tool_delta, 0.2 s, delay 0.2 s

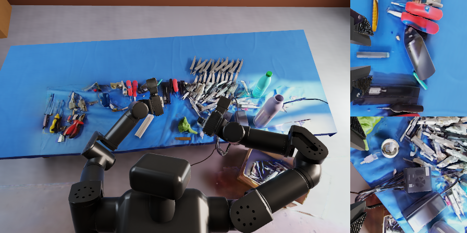R 195 1042 449, 19 93 32, 87 0 -50, 82. L -118 1133 652, -15 82 55, 97 0 26, 35. Camera 1178, 0 90 44, 100 0 0

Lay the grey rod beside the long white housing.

R500500500500500500499 L500498526501500498499
